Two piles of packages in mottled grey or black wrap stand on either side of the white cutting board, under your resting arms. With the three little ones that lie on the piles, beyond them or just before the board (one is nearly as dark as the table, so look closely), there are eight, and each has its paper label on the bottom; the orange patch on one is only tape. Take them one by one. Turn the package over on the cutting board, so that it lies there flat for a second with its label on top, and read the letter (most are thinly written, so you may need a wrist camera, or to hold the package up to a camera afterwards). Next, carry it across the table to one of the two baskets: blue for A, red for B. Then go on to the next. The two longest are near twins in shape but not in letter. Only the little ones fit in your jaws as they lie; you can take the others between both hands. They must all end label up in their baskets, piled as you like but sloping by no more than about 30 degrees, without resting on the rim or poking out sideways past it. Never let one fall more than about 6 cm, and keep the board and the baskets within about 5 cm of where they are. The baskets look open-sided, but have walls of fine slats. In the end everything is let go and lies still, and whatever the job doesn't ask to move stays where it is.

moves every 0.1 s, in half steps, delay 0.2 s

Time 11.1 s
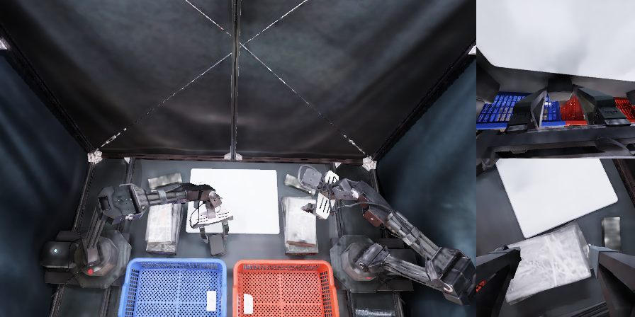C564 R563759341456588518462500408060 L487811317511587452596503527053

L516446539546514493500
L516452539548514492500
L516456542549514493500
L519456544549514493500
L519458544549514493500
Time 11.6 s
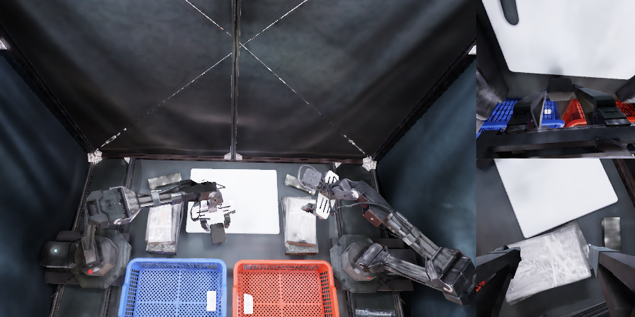C564 R563759341456588518462500408060 L488803327509597479598495521053

L519460544549514493500
L521460546549514493500
L519462544551516494500
L519464544551516494500
L518464546551516494500
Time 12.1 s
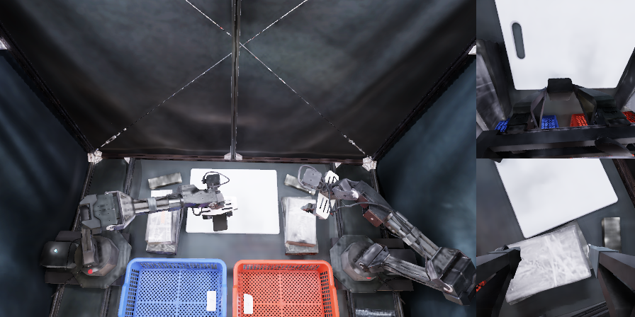C564 R563759341456588518462500408060 L490799338510599512599489511053

L515470543551516494500
L515474543549516496500
L514476542549516496500
L514478542551516497500
L514482542550518499500
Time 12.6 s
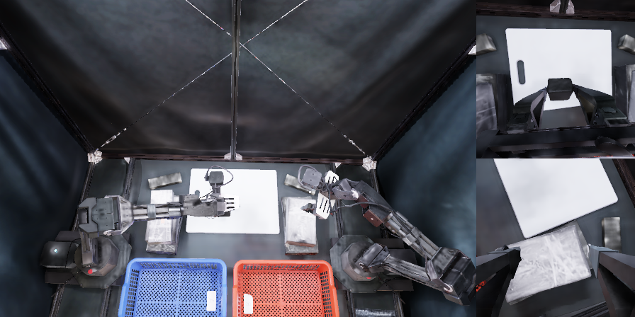C564 R563759341456588518462500408060 L493795349514588545599484500053

L515486540550518502500
L514494542551518503500
L515496540551516503500
L515500537550518504500
L516500536550518504500
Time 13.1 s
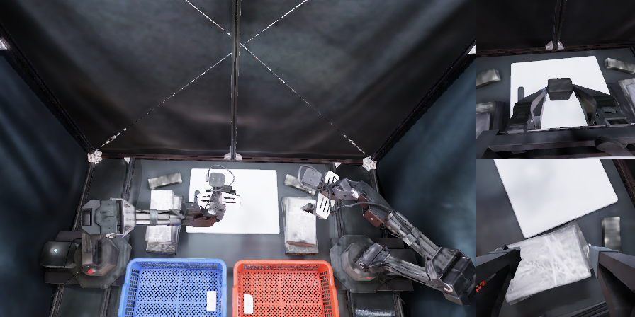C564 R563759341456588518462500408060 L495792361520566572598484488053

L513502536550516504500
L515502537550516504500
L515506537550516504500
L512508540551514506500
L509514541550512504500
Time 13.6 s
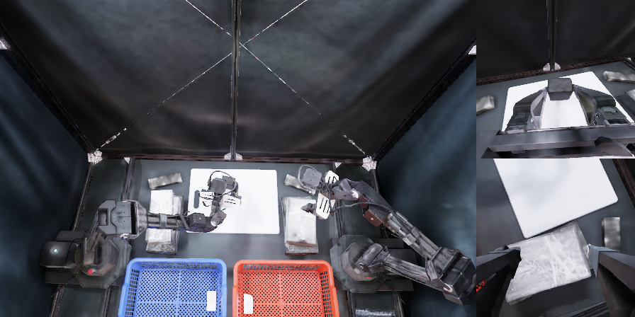C564 R563759341456588518462500408060 L498793370527537589596489475053

L506518541545512503500
L504530525534510504500
L502538513524508503500
L500538492511504502500
L497534476
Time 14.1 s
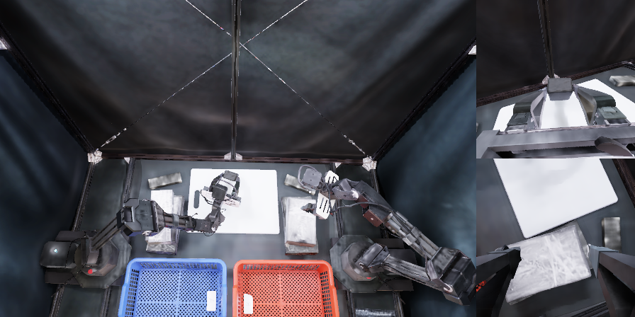C564 R563759341456588518462500408060 L500799378533510594594499467053

L492532461492504506500
L490536451482504511500
L490534454481504512500
L492538455477504514500
L493542456473506516500
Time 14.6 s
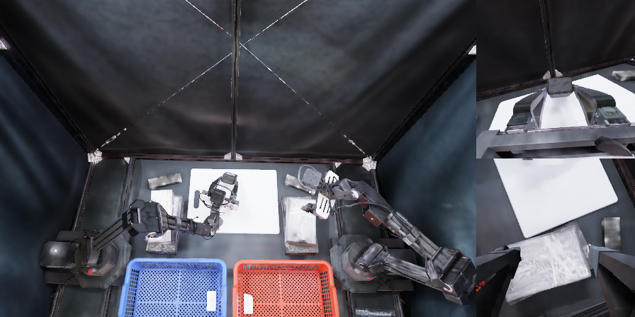C564 R563759341456588518462500408060 L498803376532510594595499468053

L493540456471506514500
L494534462477506511500
L494520473478504510500
L496516475477504511500
L496512475475504510500
